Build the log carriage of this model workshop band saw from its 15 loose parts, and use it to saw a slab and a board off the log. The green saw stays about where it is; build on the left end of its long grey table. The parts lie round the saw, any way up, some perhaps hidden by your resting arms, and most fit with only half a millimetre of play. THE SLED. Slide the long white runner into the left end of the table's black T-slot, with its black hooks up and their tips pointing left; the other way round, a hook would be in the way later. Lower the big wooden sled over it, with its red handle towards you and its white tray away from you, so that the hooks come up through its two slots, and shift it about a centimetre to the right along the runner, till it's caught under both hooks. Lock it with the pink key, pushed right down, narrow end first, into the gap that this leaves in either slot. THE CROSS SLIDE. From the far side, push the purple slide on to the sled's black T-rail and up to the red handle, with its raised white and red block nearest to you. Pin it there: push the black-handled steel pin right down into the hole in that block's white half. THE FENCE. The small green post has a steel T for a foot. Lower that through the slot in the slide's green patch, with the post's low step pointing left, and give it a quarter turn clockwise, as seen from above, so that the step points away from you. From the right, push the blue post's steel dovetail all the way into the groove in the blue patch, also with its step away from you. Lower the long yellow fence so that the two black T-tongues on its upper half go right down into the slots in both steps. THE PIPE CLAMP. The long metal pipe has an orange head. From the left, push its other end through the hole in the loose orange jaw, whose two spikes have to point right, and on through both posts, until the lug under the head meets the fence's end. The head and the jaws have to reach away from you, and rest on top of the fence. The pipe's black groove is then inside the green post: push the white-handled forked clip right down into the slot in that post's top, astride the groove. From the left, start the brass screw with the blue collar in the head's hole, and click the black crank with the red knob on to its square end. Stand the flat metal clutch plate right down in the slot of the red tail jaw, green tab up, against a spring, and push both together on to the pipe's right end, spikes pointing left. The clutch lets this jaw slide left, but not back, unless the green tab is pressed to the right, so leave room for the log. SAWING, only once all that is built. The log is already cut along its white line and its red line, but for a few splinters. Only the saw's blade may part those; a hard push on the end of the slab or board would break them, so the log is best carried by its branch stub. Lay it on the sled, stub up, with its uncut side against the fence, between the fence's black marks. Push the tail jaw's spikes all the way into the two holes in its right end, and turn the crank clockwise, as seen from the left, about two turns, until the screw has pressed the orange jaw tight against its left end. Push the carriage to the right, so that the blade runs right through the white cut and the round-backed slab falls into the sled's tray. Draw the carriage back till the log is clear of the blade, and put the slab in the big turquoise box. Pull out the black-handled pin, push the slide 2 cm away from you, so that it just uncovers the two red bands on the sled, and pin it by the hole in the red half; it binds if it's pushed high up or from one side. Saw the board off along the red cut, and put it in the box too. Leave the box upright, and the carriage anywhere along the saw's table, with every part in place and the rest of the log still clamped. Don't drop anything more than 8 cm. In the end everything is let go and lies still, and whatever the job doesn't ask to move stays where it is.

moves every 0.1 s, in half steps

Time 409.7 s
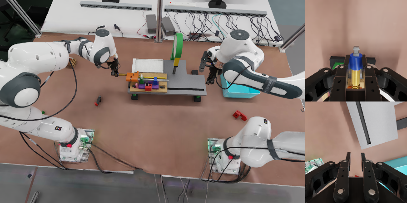C567 R588701369500600501534499594022e665619276 L441734402501600497501503600020e382614314

L506498500
L514498501
L522500501
L528500501
L532502500
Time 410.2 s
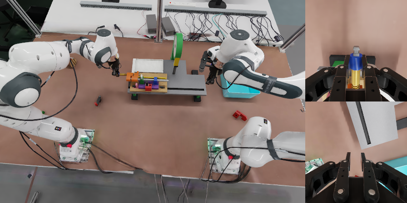C567 R588701369500600501534499594022e665619276 L443733402501600498501502600020e382614315

L526502501
L524502499
L522502499
L522500499
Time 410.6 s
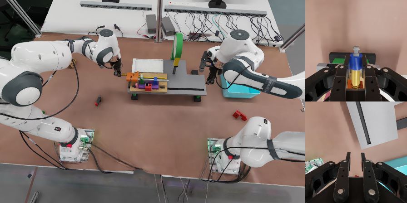C567 R588701369500600501534499594022e665619276 L446734402501600498501502600020e383614316

L522500499
L524500501
L526500499
L530500499
